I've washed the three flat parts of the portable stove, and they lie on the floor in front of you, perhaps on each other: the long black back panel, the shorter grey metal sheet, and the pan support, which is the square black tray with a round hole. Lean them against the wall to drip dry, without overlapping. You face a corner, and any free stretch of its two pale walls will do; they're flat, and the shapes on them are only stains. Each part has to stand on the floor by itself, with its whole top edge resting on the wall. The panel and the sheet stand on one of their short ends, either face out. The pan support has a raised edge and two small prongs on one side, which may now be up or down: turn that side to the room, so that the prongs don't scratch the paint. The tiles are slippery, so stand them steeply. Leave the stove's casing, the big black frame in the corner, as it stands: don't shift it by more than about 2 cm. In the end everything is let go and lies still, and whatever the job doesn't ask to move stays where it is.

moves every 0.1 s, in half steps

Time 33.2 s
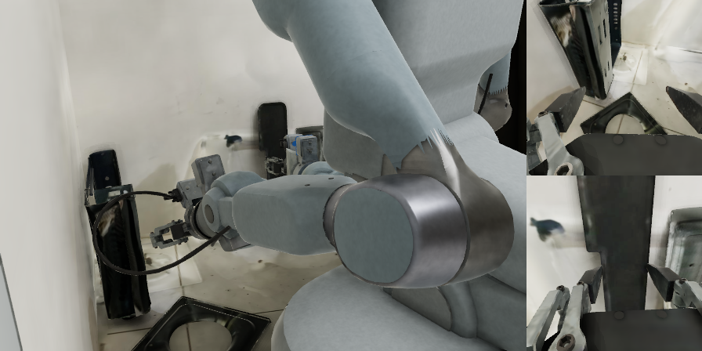C526 R507647586471519594595501530061e609591518 L459640472457558569585499553102e536564348

R500500500500500500517 L525538485482524499466
R507496476500500500513 L527548481478528499476
R514490455 L529546483480528499493
R517488441e530510455 L529548483478528499500
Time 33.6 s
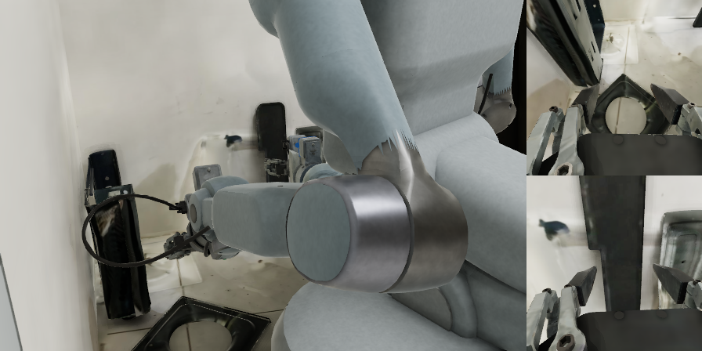C526 R509646581470518594595500530077e612591516 L465650468472569566594505534068e523563343

R517482443e533510448 L529548481478528499500
R519480445 L529546485480528499500
R517474449 L529548481478528499500
R512468451 L529546483478528499500
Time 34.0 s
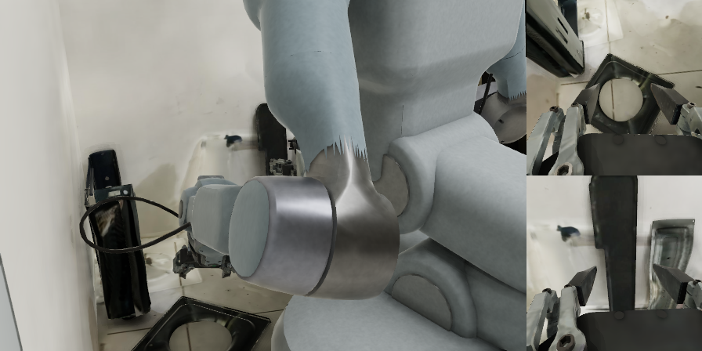C526 R512642571471519594595500530077e617592509 L471658465484578560598508516068e512563342

R515468449e533504442 L529546483480528499500
R508480468e525508439 L529548483480528499500
R509498488 L529548481478528499500e427508514
R502496504 L529546483480528499500e427512520
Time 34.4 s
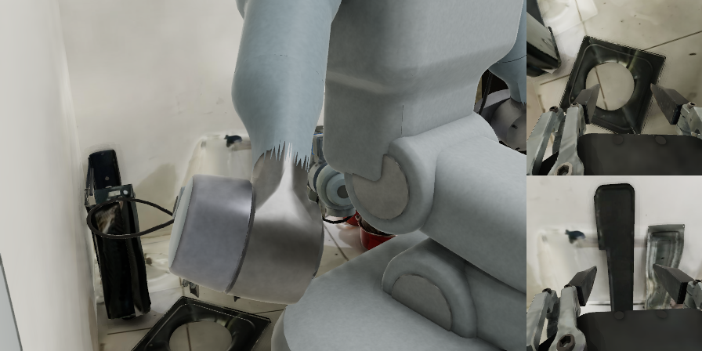C526 R514638565470519594595501530077e621593500 L478669461498588548599508491068e497565344

Re503504472 L529546483480528499500
Re504506466 L517530489488516499500
R504504500 L512524493490514500500
L517530487486518499500
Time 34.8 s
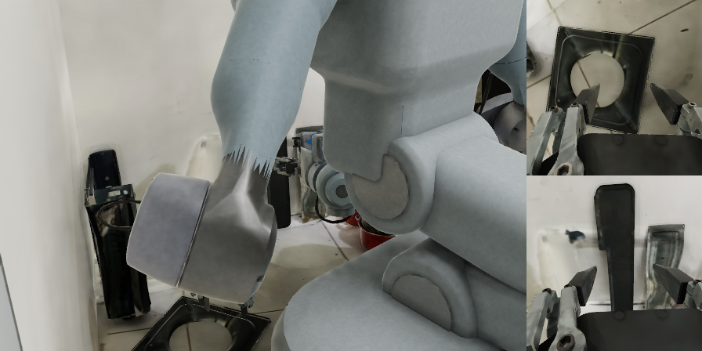C526 R514638564471519594595501530077e621594497 L482675458504592538597505477068e488567348

L514528491486518499500
Re504504468 L508516494492510500500
Re504504464 L506514494494508500500
R506504498 L508518490492508500500e500512510
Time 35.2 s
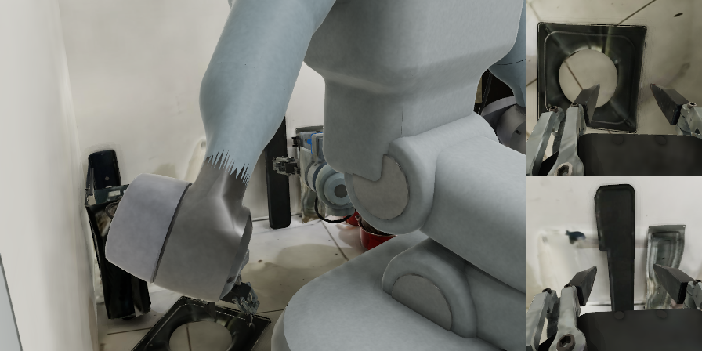C526 R514638565471519594595501530077e621594494 L484678457507594533595503469068e484569351

L506516494494508500500e501512510
L508514496496508500500
L506512496494508500500
Re501502478 L508512494494508500500
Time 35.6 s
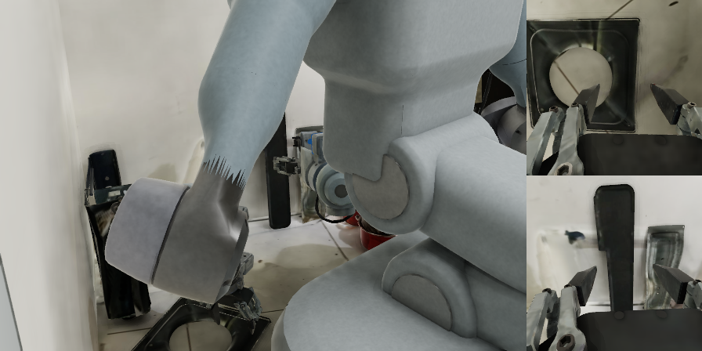C526 R514638565470519594595500530077e622594493 L486681456510596528593501463068e483571353

Re501502478 L504512496494506500500
L502510494e506508504
L498504498e510506500
hold
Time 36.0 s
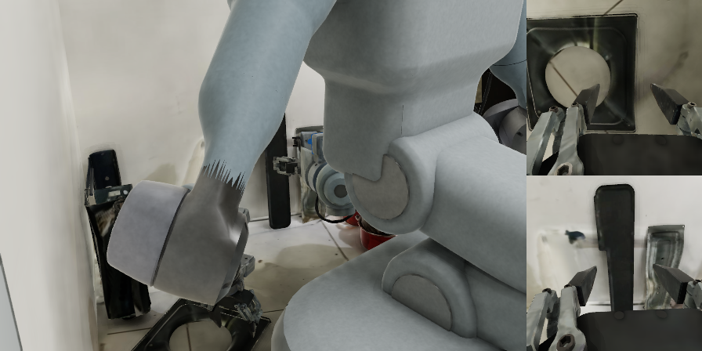C526 R514638565471519594595501530077e622594491 L487683455510596525592500461068e483572355

hold
hold
hold
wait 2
L500506502
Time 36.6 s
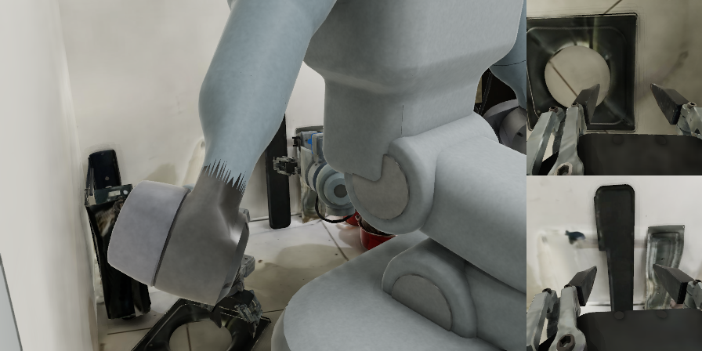C526 R514638565471519594595501530077e622594491 L487683455510596525592500461068e483572355

L502512502
L502514502
L502514502
L500514504e526514503
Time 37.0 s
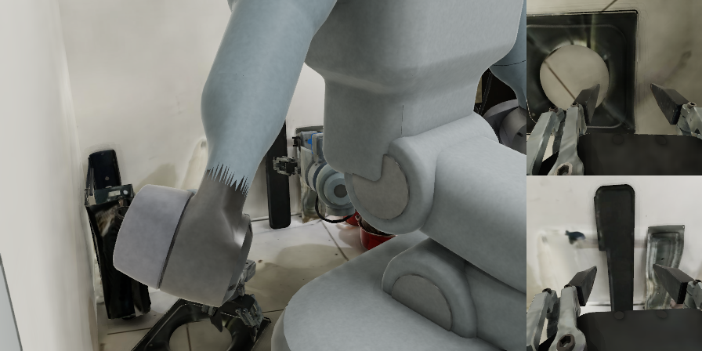C526 R514638565471519594595501530077e622594491 L487686456510596525592500461068e484574356

L500516504e532516504
L502516502502498500500
L500514500
L500514500
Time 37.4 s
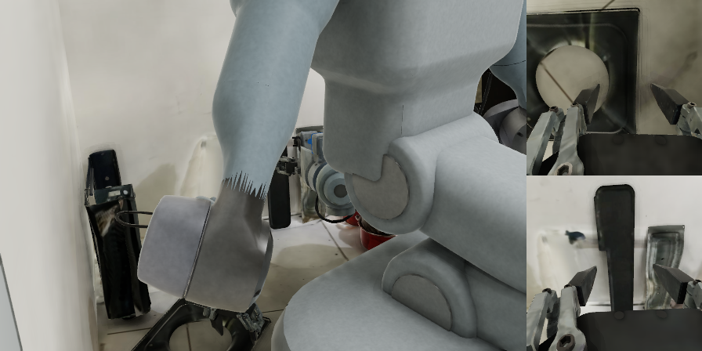C526 R514638565471519594595501530077e622594491 L487689456510596526592501462068e489576356

L500514502
L498516502e524512507
L500516500e528514505
L500516498
